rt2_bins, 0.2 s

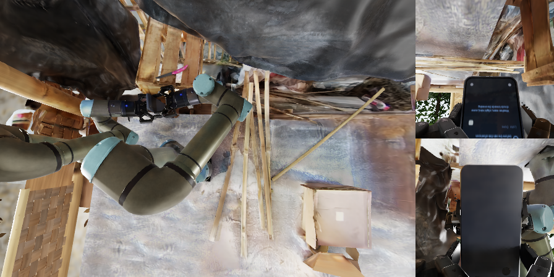R 290 -2 278, -19 96 -20, -98 -19 0, 80. L 292 -11 223, 18 -92 -34, 98 19 -1, 76. Camera 36 -287 984, 15 4 -99, 6 -100 -3

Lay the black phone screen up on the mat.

0 131 119 130 127 128 128 0 128 128 128 128 128 128 148
